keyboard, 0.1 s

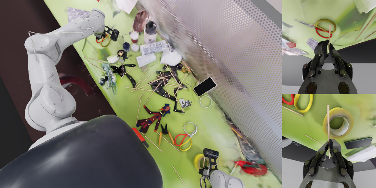R 346 918 -201, 0 100 0, 97 0 -24, 2. L -278 903 645, -15 94 29, -31 23 -92, 0. Camera 1028, 0 97 25, 100 0 0

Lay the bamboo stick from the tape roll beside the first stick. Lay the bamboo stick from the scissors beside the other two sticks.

R> a3 f1 s2 q3 x2 L> d5 r9 s8 k2 q1 x1
